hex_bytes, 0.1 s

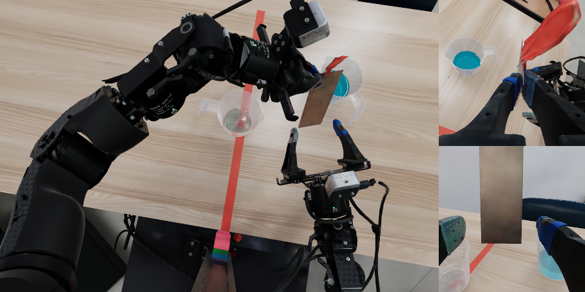R 166 576 134, -18 -19 97, 98 1 18, 67. L 145 478 182, 85 52 -2, 17 -31 -93, 1. Camera 758, -1 99 17, 100 1 0

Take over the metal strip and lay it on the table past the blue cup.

8017FF82880080080051C800800800800800800FFF
